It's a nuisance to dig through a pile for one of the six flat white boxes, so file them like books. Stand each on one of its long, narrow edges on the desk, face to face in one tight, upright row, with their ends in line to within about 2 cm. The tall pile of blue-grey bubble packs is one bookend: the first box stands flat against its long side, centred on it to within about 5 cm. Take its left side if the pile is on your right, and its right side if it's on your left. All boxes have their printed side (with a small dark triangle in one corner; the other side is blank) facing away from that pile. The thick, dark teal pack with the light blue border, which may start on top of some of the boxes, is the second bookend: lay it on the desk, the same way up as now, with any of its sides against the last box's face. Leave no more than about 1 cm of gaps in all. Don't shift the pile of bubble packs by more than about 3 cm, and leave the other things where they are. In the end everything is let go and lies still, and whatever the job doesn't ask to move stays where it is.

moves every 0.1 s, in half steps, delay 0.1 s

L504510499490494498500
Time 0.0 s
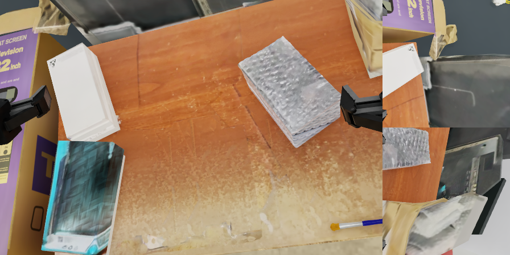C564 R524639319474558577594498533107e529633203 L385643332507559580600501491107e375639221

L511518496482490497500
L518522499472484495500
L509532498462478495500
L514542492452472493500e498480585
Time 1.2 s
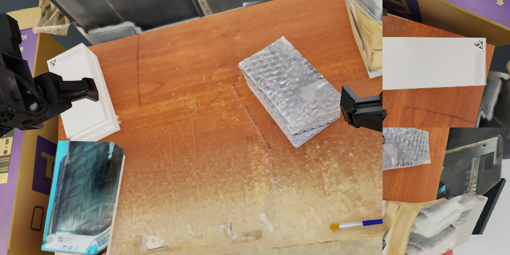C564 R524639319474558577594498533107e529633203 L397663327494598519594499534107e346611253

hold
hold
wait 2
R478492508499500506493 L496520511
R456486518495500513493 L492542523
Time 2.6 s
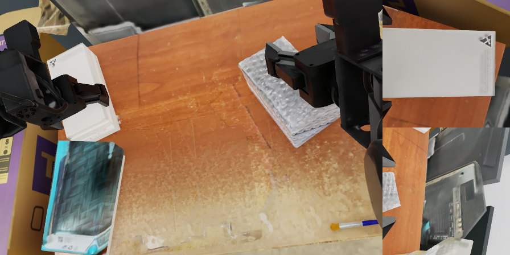C564 R495634331457554572590524536060e522638227 L396674330494598516593500536088e347607258

R332422558477500555488e481486623 L498500500500502502487
R317424563478498561490e463488609 L504476503500500500487
R313442564476496561495e450490592 L505454507500500498487
R330474559476494552500e443492566 L532428514509504485490
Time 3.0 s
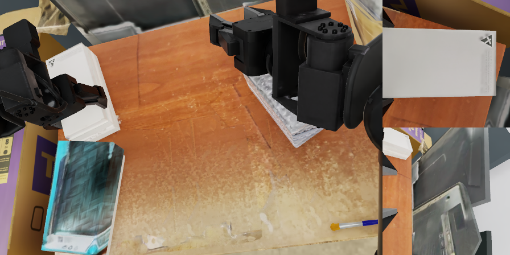C564 R472626340444547568581549532043e518637240 L397672330494599515593501535083e345605259

R363500545485492536500 L554416514517508475490e473464501
R410506532492498523500 L576430508521510463490e471472490
R433502520493498517500e493496515 L581448501524512462490
R468500510496498509500e526494511 L585460494524514460490
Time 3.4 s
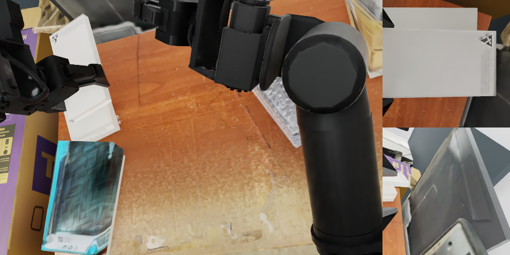C564 R445625350431537562563572527042e509636249 L412656333519593530592473526083e341601257

R491504502 L587460494522514459490
L583462493520512459490
Re534494502 L585460494522512459490
Re546492505 L566472494516510468490
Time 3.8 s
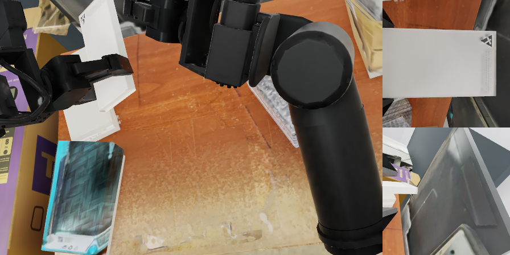C564 R444625350430537561563573527042e512635250 L428648332546579541583446512083e340603253

R500506498 L552480494511508476490e508520489
L527490497507504487490e505514493
Re520496502 L511498494
Re522496502 L505500497
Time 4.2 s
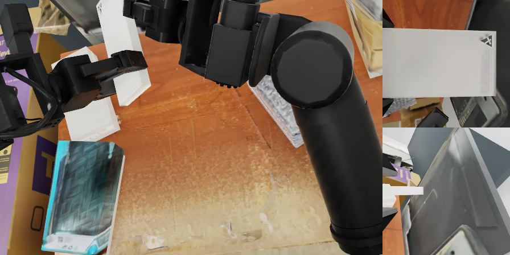C564 R444625350430537561563573528042e516635250 L436644332558569544575434504083e341607251

L505500497
L505500497
L505500497
hold
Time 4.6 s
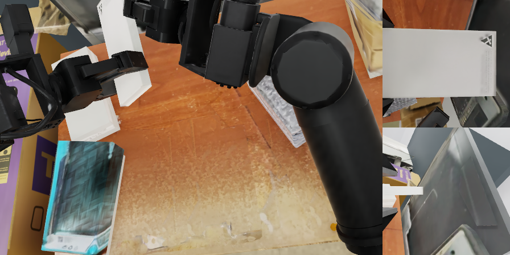C564 R444625350430537561563573527042e518634250 L436644332558568544575434504084e341607251

hold
hold
hold
hold
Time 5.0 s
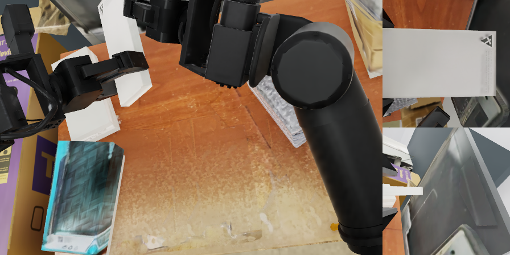C564 R444625350430537561563573527042e518634250 L436644332558568544575434504084e341607251

R484514499500500500493
R467526500500500500493
R458534494498498500489e507500497
R458536494498500502493e516498501
R476524495500498500488
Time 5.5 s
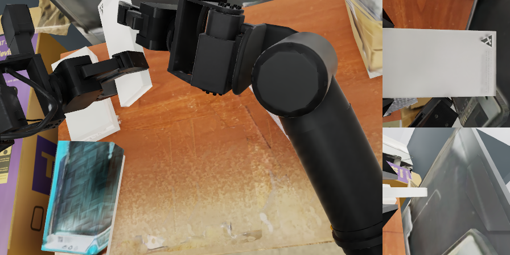C564 R439629350431537562563573527031e518635250 L436644332558568544575434504084e341607251

R491510496500498498491
R502502500500500498494
hold
hold
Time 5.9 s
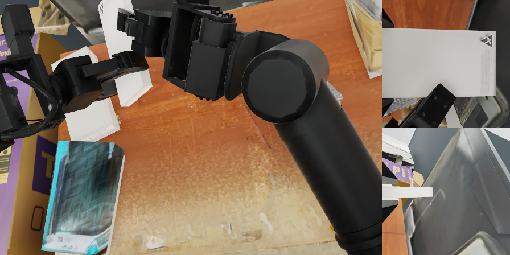C564 R437632350430537561563573528021e519634250 L436644332558568544575434504084e341607251

hold
hold
R500502500500500500486
R500502500500500500486
R500500500500500500492
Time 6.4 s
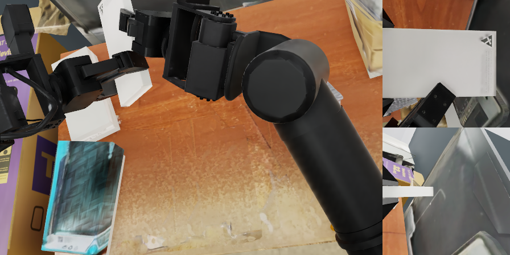C564 R437632350430537561563572528014e520634250 L436644332558568544575434504084e341607251

R498500500500500502495e523492508
R498500500500500502495e529490510 L500502500500500500524
R498500500500500500495 L500502500500500500524
L485486493498500500519
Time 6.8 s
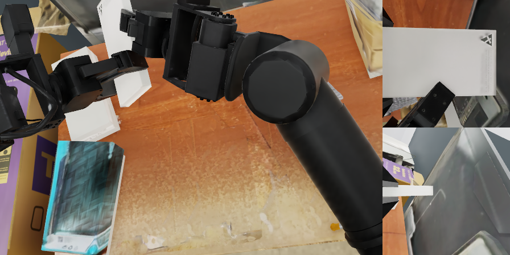C564 R436632349430537561563573528013e522633251 L436644332558568544575434503094e340606251

L470470486498500500506
R511512486503498486490e536488505 L439486490493494517500
R520526471505494474490e550484503 L421512489486490530500
R529536455509490463490 L422538493481488535500
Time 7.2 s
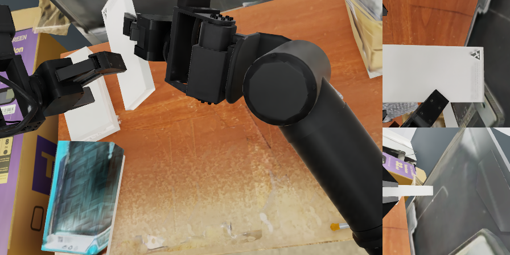C564 R438634348432541561567568529013e526632251 L427642329552575542580440509107e337603250

R538546442511488453490 L425560496478488541500
R541552436512488449490 L431568497476488540500
R541552436512488449490 L433566497476488538500
R539552434509486451490 L433566497476488538500
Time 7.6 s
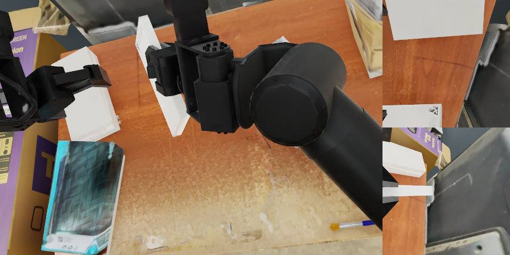C564 R447645335447559560585535540012e536628250 L409656328519594530592472527107e338601253

R539552434510486449490 L433564497476488540500
R539550436510488449490e518494489 L447552498482492531500
R537548436509488451490e511498486 L462538499488494522500
R529540446507490463490 L478520500493496513500
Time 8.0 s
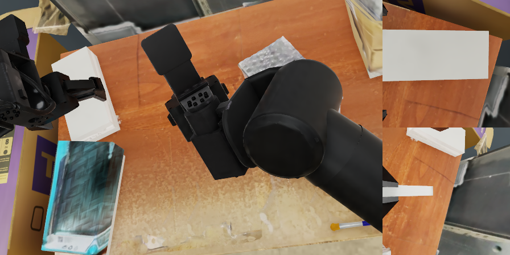C564 R456655323467571562587498549012e541627248 L398667327495598517594499535107e342602257

R520532457505490472490 L496506499
R511518476503496486490 Le495482507
R502508488 Le493482507
R501502496 L496498501
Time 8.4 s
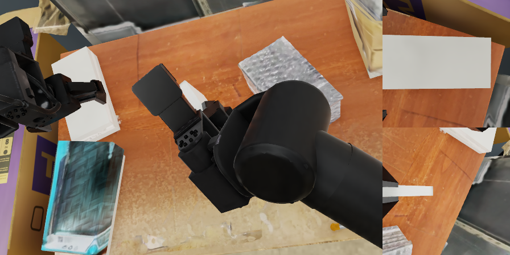C564 R459659318474573563584486552012e542626247 L398668327494599516593500536107e343602259

hold
R501502496
hold
hold
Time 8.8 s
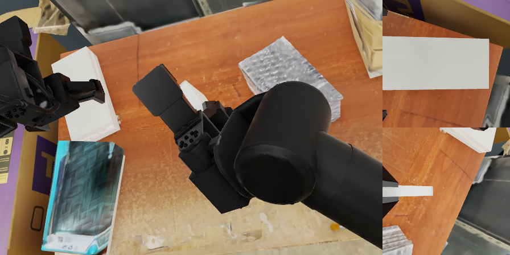C564 R459659318474573563585486552013e542626247 L397668327493598516593501536107e342601259

hold
hold
hold
hold
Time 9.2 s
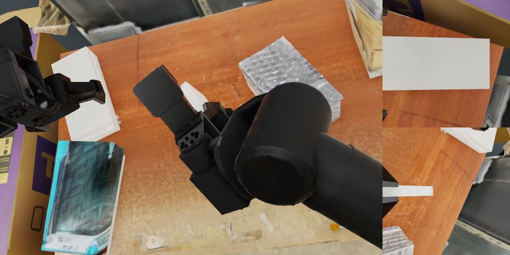C564 R459659318474574562585486552013e543626247 L397668327493598516593501536107e342601259

R518502512
R538506524
R556508537
R562510538
R558508536
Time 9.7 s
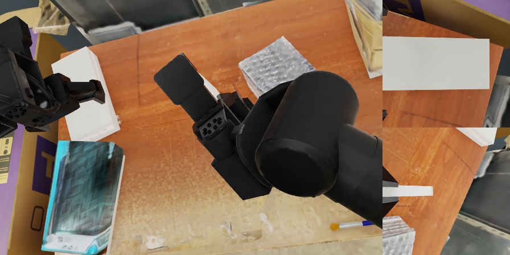C564 R466660322473574562584487552013e548622247 L397668327493598516593501536107e342601259

R553508532
R531506520
R515502509
hold
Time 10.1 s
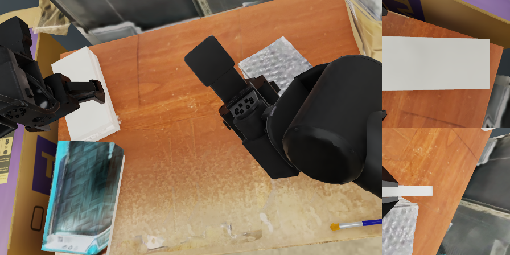C564 R474662327474574562584486552012e554618247 L397668327493598516593501536107e342600259

hold
R504504503
R504508503
R504510503
R502512500
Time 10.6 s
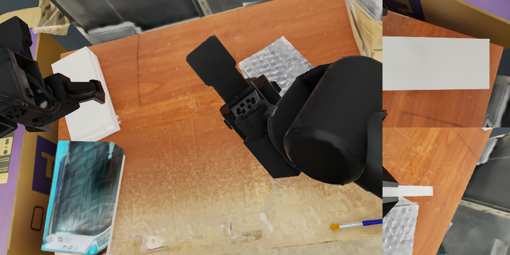C564 R475662327473573562584487552013e554618246 L397668327493598516593501536107e342600259

R504512501
R502512500
R502512500
R500510500
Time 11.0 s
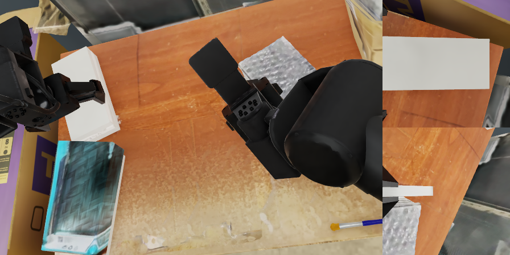C564 R475664327474573563585486552013e554618246 L397668327493598516593501536107e342600259

R500512500
R500500500
R500500500
hold
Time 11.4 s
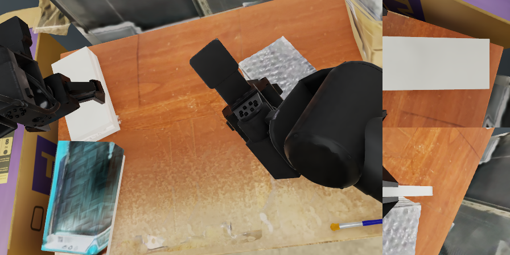C564 R475665328474573563585486552013e554618246 L397668327493598516593501536107e342601259

hold
hold
R500502502502500500514 L499514504
R500502500502500500509 L498526508
R500502498500500500506 L497538507500500500495
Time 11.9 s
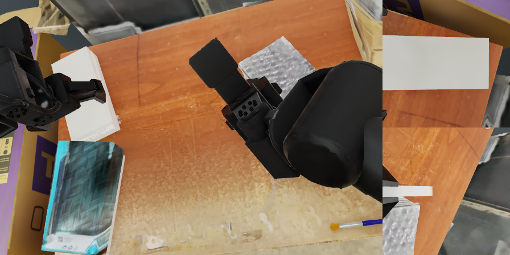C564 R475665328473573563585486551021e554618246 L397670328494598517593500536107e343601259

L497544507498500500495
R502480500 L495542503498500502495e508498510
R506460503 L497536504e506496511
R495434515506492501500 L495518505
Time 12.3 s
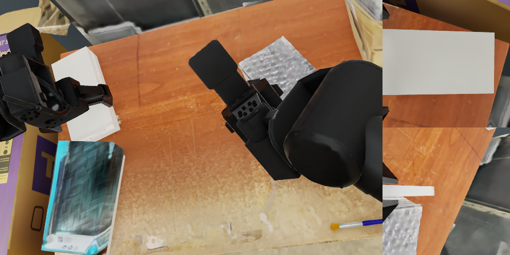C564 R475663327474574562584487552021e555617246 L397677330494598516593500536102e344602260

R486424520512484500500 L498506502
R493436503520468500500 L500500502500500500468
R506456481525456499500 L500500500500500500468
R515472464523452494505 L502500500500500500477
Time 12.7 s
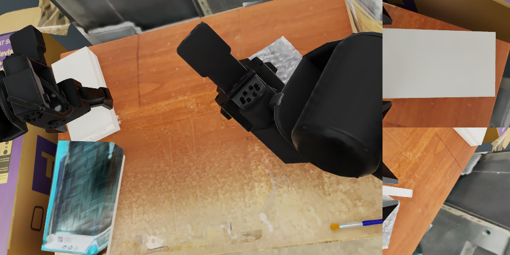C564 R473650328462567564574481564021e560609248 L396678330493598516593500536088e345601261

R512478458522452494505 L500500500500500500487
R514478460522452494505e553406465 L504474503500502500487e494480509
R512478458521452496500 L507448505500502498486e490470512
R514478460521454496500 L539424497500516490490
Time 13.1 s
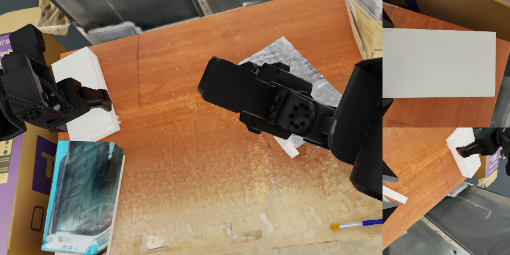C564 R475643321441557557547466582026e574590242 L397675330494599515594500535084e344599262

R517482463521454496500 L570420477497530481490
R517482465521454496505 L593432463497540473490
R519482465522454494505 L600446456496542469490
R517480465523454494505 L603454450495544471490
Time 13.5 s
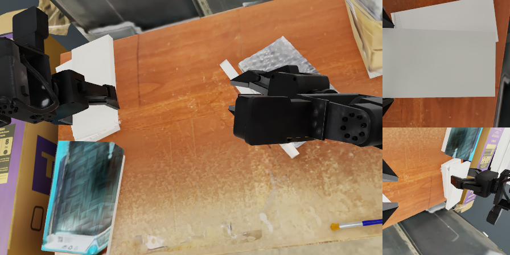C564 R477637313423549540512449585030e578573240 L415661322516598510598483510084e344595265

R519480467523454496500 L607452451496546469490
R517480467521452496500 L607452451496546469490
R518476471523454496500 L603454452495544471490
R513470474525454499505 L603454450495544471490
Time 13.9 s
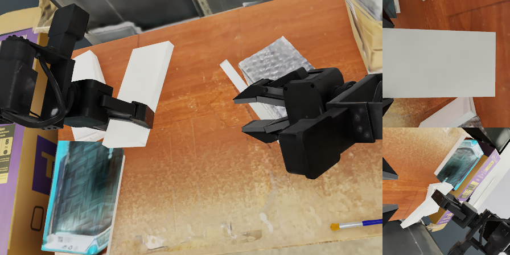C564 R480632304413546518482436574033e579571240 L437652310539592496589461478084e350595270

R513472472525454497505 L605454451496544469490
R513472476525458499505 L603456452495542471490
R510472480522460500500 L601456452495542471490
R507478483518466499500 L578464464496534477490e567516525
